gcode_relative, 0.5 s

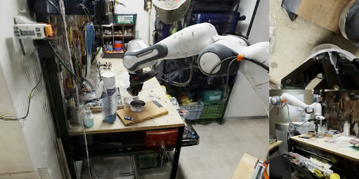R 737 -49 42, -1 0 -100, -10 99 0, 14. Camera 74 631 564, 63 -64 -44, -71 -70 1

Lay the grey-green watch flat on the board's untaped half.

G91 G1 X10.9 Y0.7 Z28.5 A0.0 B0.0 C0.0 S0.0
